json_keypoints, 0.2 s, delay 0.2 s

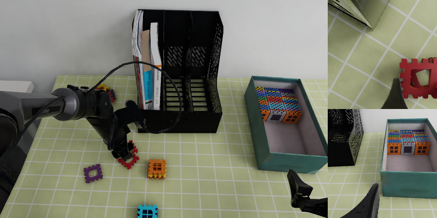R 169 -293 151, 93 3 -36, 1 -100 -5, 100. L 298 139 38, 9 -19 -98, -86 -51 2, 47. Camera -55 34 629, 65 -1 -76, 1 -100 1
{"right": {"points": [57.4, -296.1, 194.1, 168.7, -233.3, 153.6, 169.7, -352.9, 147.8]}, "left": {"points": [288.0, 161.8, 155.8, 269.5, 122.2, 39.2, 326.9, 155.9, 37.6]}}

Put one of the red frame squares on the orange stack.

{"right": {"points": [57.5, -296.2, 194.3, 168.8, -233.5, 153.8, 169.8, -353.1, 148.2]}, "left": {"points": [263.6, 120.3, 197.5, 240.5, 90.9, 80.3, 293.9, 102.5, 79.6]}}
